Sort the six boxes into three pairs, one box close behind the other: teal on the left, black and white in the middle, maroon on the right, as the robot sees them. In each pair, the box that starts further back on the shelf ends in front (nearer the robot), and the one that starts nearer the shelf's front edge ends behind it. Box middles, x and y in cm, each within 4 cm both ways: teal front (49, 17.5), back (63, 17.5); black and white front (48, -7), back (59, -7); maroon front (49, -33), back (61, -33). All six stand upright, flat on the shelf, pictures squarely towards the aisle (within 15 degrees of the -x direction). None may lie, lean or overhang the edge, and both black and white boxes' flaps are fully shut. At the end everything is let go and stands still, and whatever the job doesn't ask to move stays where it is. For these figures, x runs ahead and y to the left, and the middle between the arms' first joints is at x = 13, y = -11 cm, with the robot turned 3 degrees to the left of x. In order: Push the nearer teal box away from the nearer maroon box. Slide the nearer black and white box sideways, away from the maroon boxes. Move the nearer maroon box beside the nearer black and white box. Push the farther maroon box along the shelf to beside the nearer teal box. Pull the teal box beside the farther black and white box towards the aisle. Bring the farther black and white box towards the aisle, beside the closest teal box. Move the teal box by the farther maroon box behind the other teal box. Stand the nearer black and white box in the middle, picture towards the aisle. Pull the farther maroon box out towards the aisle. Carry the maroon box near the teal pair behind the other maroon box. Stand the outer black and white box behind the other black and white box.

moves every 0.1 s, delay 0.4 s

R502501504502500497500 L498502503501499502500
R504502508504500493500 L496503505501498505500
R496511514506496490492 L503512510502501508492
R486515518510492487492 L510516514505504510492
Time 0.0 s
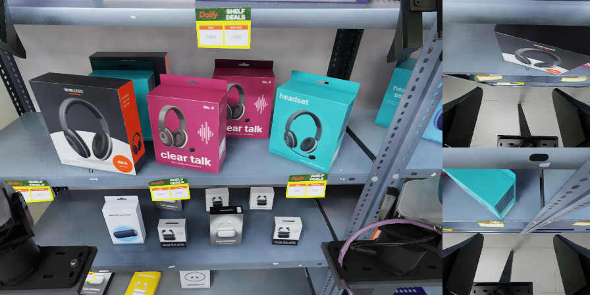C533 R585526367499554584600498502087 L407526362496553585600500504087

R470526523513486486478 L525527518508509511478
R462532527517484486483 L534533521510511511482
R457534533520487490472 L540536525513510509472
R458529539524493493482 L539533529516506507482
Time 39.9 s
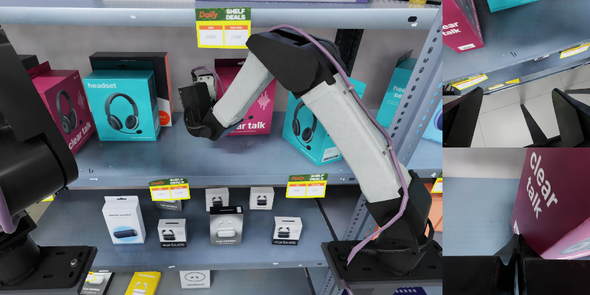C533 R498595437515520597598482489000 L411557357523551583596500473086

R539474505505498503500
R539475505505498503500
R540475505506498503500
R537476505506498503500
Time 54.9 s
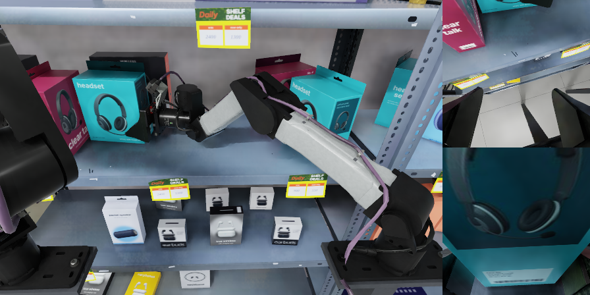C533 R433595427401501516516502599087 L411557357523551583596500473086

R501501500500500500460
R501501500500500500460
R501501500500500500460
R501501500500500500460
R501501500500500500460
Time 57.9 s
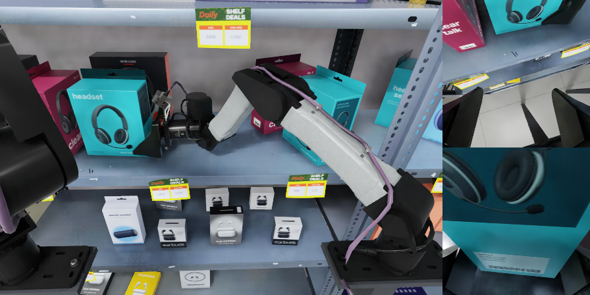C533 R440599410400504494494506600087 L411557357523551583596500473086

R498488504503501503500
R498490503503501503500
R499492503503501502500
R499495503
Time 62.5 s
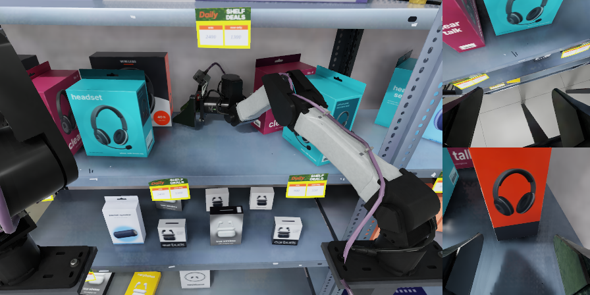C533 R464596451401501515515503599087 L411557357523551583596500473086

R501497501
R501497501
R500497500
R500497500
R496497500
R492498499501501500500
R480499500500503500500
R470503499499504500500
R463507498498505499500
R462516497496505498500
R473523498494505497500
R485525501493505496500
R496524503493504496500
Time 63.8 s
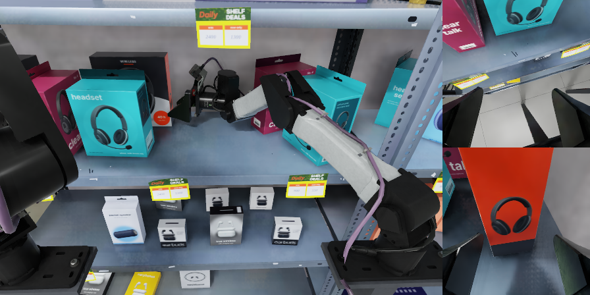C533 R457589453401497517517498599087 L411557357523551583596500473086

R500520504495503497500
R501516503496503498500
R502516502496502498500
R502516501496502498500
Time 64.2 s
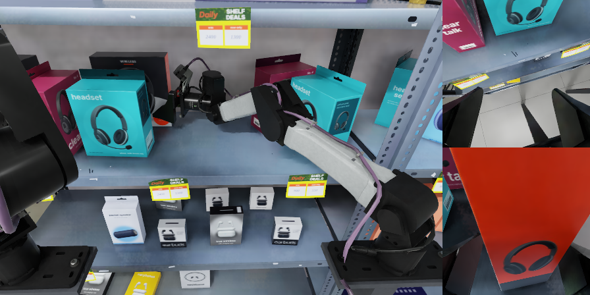C533 R448591451402498519519500598087 L411557357523551583596500473086

R502516500496501498500
R502516500497501498500
R502514500497501498500
R501511499
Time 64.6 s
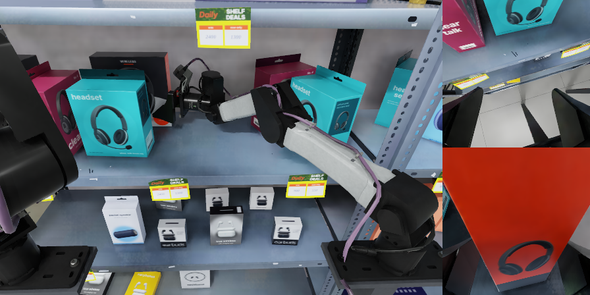C533 R448592452402499520520500598087 L411557357523551583596500473086

R501506499
R501504499
R501502499
hold
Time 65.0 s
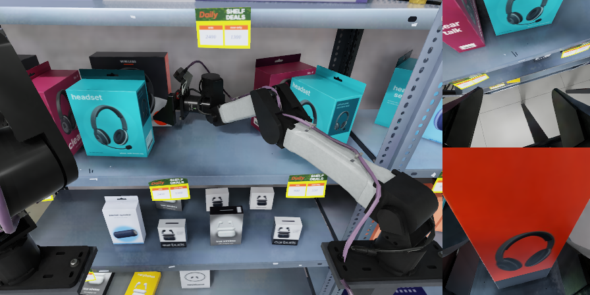C533 R449594452402500522522502598087 L411557357523551583596500473086

R500497500
R499495500
R499494500
R499494500
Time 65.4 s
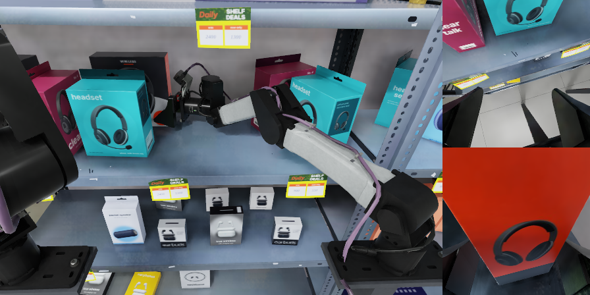C533 R449597452402502522522503598087 L411557357523551583596500473086

R500494501
R500495501
R500495501501500501460
R499495500501499501460
R499495500501499501460
R499495500501499501460
R499495500501499501460
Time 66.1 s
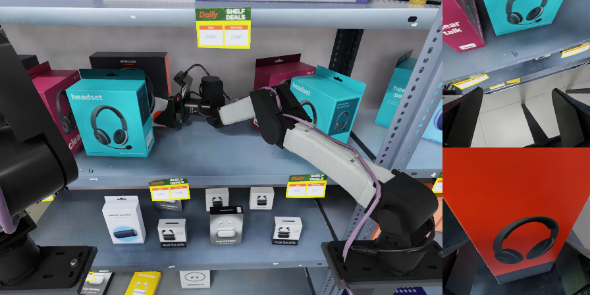C533 R449597452403502522522503597072 L411557357523551583596500473086

R499495500501499501460
R500495500
R501495500501501501490
R503494498
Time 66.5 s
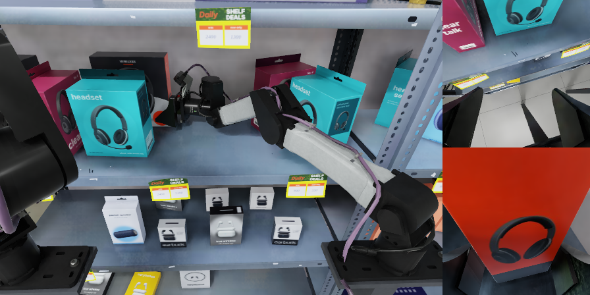C533 R449597452402502522522503598070 L411557357523551583596500473086

R506494495501503501490
R510494492500504500490
R514493490499506499490
R516493490499507499490
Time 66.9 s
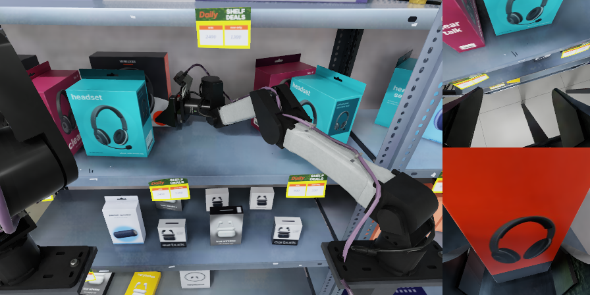C533 R449597452402501522522503598070 L411557357523551583596500473086

R518493489499508500490
R520492488500510500490
R521492486500511500490
R521492484500514500490
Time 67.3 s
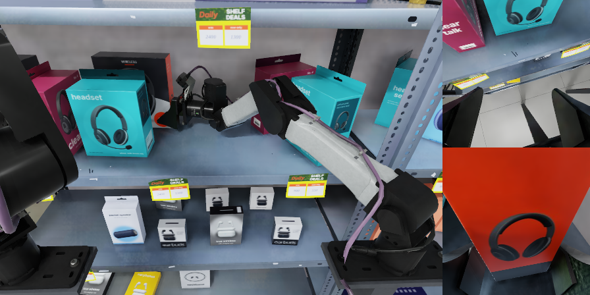C533 R452597448403501525525502597068 L411557357523551583596500473086

R521492484500516501490
R518492481500519501490
R516492478501522501490
R516493475500524501490
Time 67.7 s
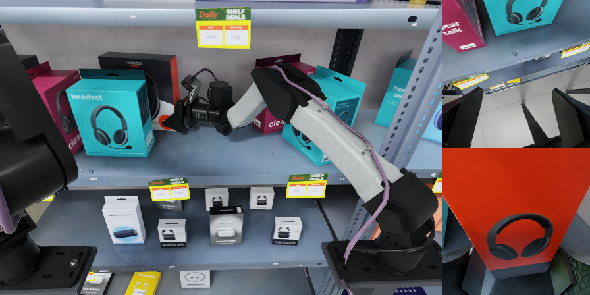C533 R458597443405502533533502595067 L411557357523551583596500473086

R518492473501525501490
R525493473501523501490
R533493473501522501490
R538493475501519500490
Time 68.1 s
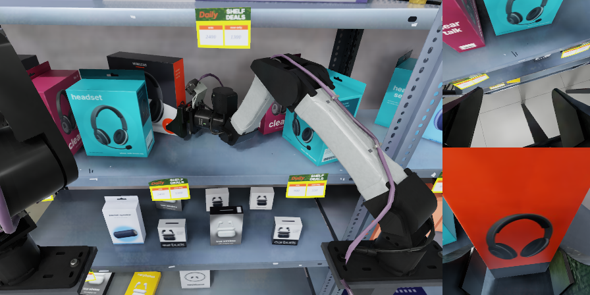C533 R463597436413502549549502587066 L411557357523551583596500473086

R541493478501517500490
R538492483501514500490
R534492486501512500490
R527492490501510500490
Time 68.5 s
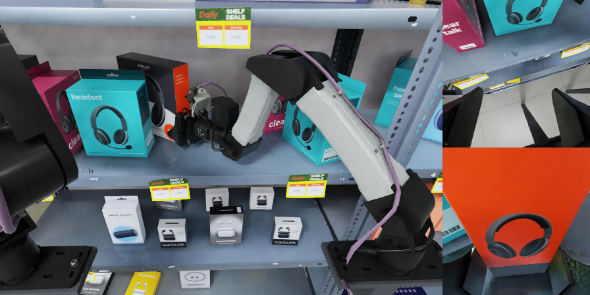C533 R468597426423503564564501577064 L411557357523551583596500473086

R521491493501508500490
R516491496501506500490
R513491497501505500490
R511491498501505500525
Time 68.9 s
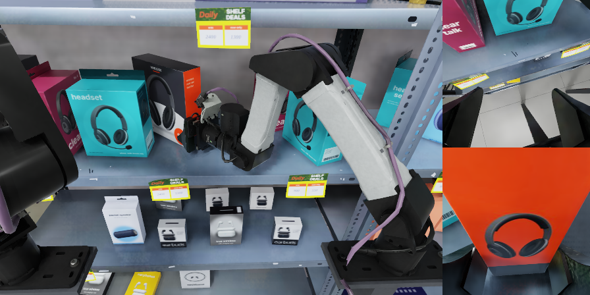C533 R476597421429503570570501571064 L411557357523551583596500473086

R511491498501505500525
R511491498501505500522
R509490496501503500500
R505488497
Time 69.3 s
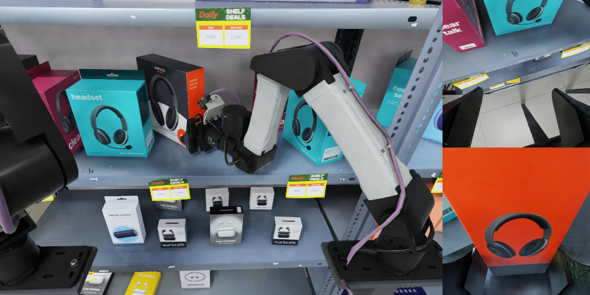C533 R477598421430503571571501570064 L411557357523551583596500473086

R501488499
R499493499
R499494498
R500493498
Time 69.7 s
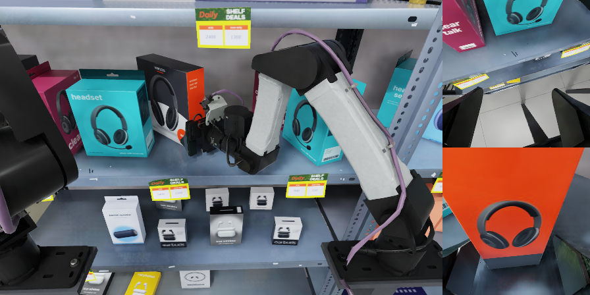C533 R480597420433504574574501567087 L411557357523551583596500473086

R499480498500498499500
R498470499499497499500
R498466499497496497500
R499468498496495496500
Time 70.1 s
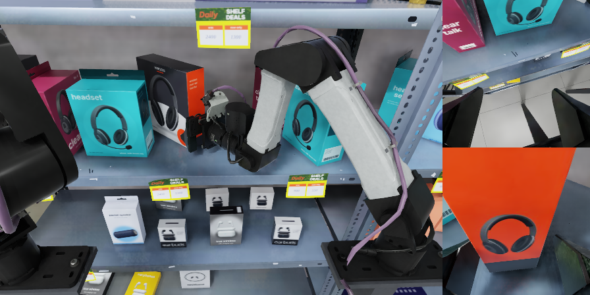C533 R481594420433502575575500567087 L411557357523551583596500473086

R498480500494494494500
R495490501493492493500
R490503508492492492500
R485506513494493494500
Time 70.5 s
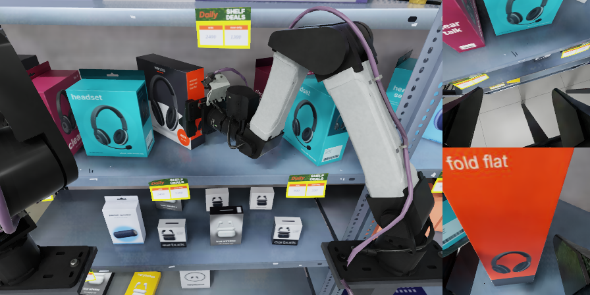C533 R480577421433496574574500567087 L411557357523551583596500473086

R485506512495494495500
R488510509496495496500
R492517505495496496500
R495518504496496496500
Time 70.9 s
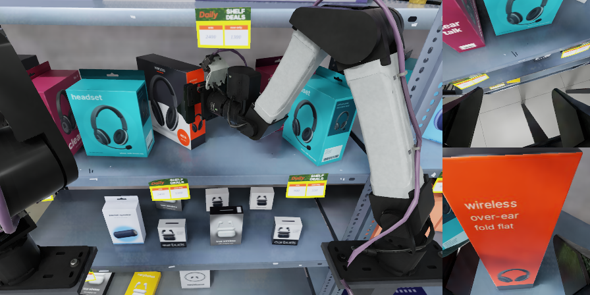C533 R478572422430501571571500570087 L411557357523551583596500473086

R496518504496497496500
R496518505496497496500
R496518505496497496500
R496517505496497497500
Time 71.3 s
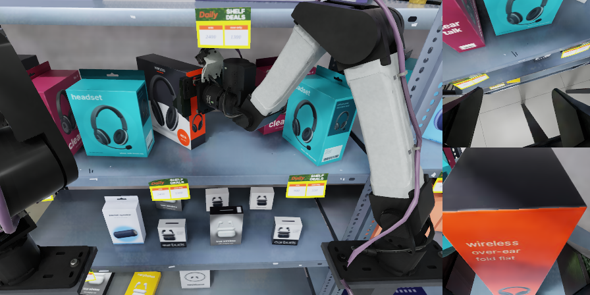C533 R476570423428501570570500572087 L411557357523551583596500473086

R497516504497498497500
R499516501497499497500
R499511500498499498500
R499503500
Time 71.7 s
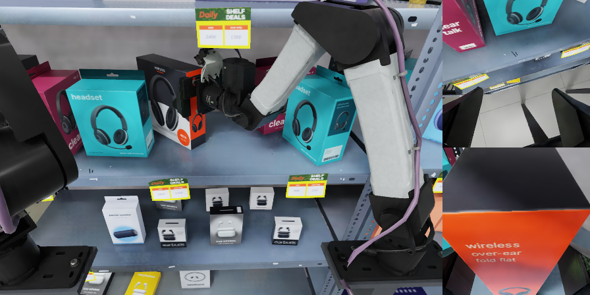C533 R475570424427501569569500573087 L411557357523551583596500473086

hold
R500497501
R500498501
R500498501
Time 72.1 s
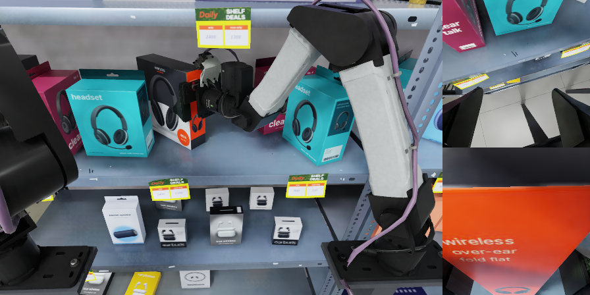C533 R475575424426506567568501574087 L411557357523551583596500473086

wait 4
R497499502
R494499504
R492499505
R492500504
R494502502499500499460
R497504500498500499460
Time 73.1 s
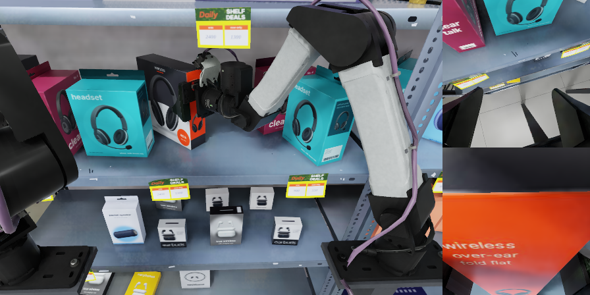C533 R474574425426505567568500574087 L411557357523551583596500473086

R499505499498501499460
R500505499498501499460
R500505499498501499460
R500506500498501499460
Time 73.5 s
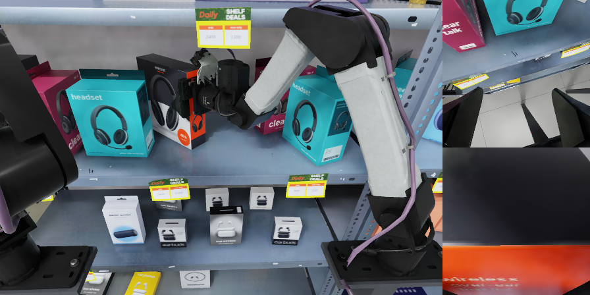C533 R472573426425503567567500575062 L411557357523551583596500473086

R502498496500499500490
R505490492502496502490
R517482484504494502490
R528475475505491503490
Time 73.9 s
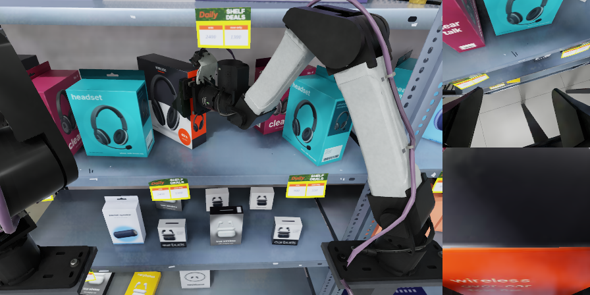C533 R472573426425503567567500575062 L411557357523551583596500473086

R544471465505490503490
R552467460505489502490
R555465456506490503490
R554464454507490504490
R547464449509490505490
R541465446509491506490
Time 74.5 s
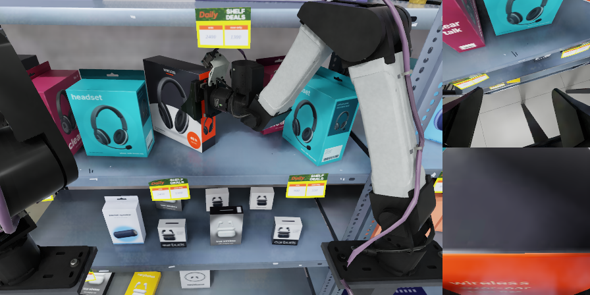C533 R484573419422506562562501578062 L411557357523551583596500473086

R523465439511489507490
R509464434511488507490
R487462433513484508490
R470461431513480510490
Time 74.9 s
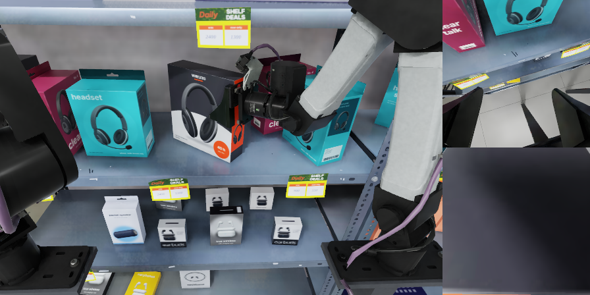C533 R503573405420511559559503581062 L411557357523551583596500473086

R452462438513477511490
R445462447512477511490
R439467467510479511490
R435472487508481511490
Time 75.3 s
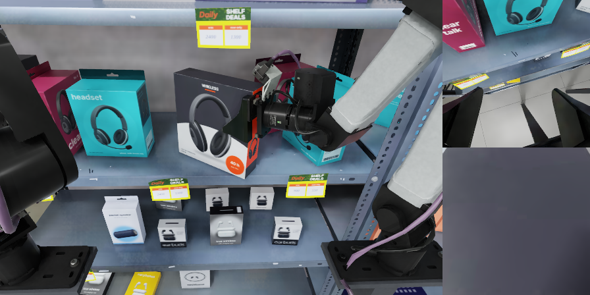C533 R503573386414512550550503586062 L411557357523551583596500473086

R436475505506484510490
R443478511504486509490
R450480515503487507490
R453480518503488506490
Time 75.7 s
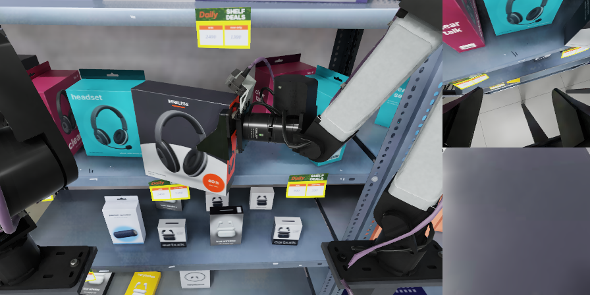C533 R486573374405511530530501595062 L411557357523551583596500473086

R461480515503489506490
R469479513503491506490
R480479507503493506490
R486479504503494506490
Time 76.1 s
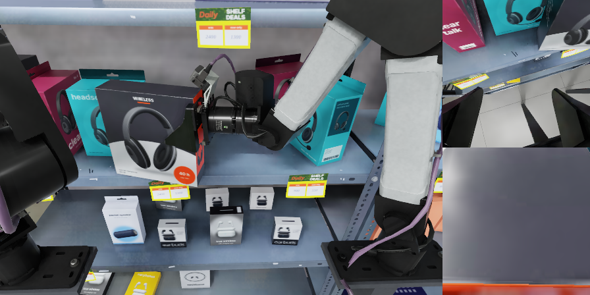C533 R468573382402508520520501598062 L411557357523551583596500473086

R492479500503496506490
R495479499503497506490
R497479498503497506490
R497480498503497506490
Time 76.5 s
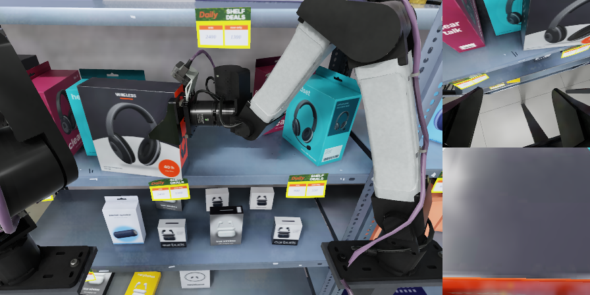C533 R461573386401508514514502599062 L411557357523551583596500473086

R497479498503497506490
R497480498503497506490
R497480498503498506490
R497481499504498505490
R497481501505499505490
R497482502505500505490
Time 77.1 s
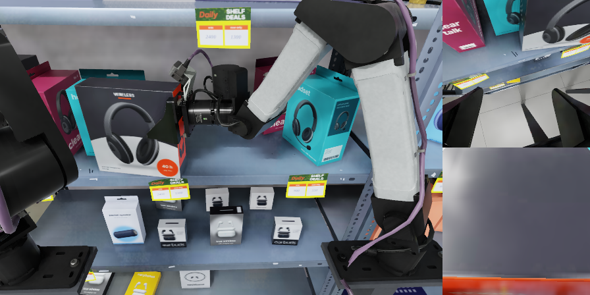C533 R460573386401508513513503599062 L411557357523551583596500473086

R498483503505501505490
R499486502504501504490
R499487502504501503490
R500490502503501503490
